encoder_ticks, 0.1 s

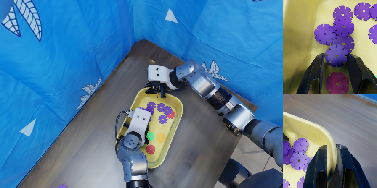R joints -45 -19 -12 18 -19 42 65, 374 -157 59, 54 52 -66, 61 -79 -12, 11. L joints -65 16 -51 31 -19 40 -36, 326 -60 14, 18 -60 -78, -96 -28 0, 30. Camera 246 49 755, 19 -25 -95, -80 -60 0
1540,1828,1909,2253,1835,2526,2787,11,1305,2233,1468,2401,1828,2503,1640,30

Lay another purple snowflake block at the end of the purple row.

1539,1828,1910,2262,1836,2528,2791,0,1295,2240,1469,2380,1821,2536,1629,27
